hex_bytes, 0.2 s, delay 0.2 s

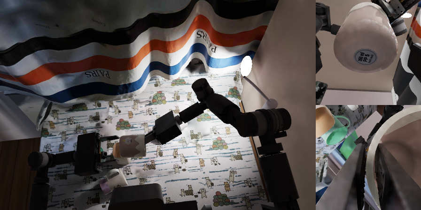R -84 1000 404, -86 35 -38, 4 -68 -73, 8. L -183 994 373, 94 -34 3, -4 -3 100, 86. Camera 1233, -2 87 49, 100 2 0

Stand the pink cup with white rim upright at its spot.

7DE82E7CC800800800FFF7BC7F88067FA803813772
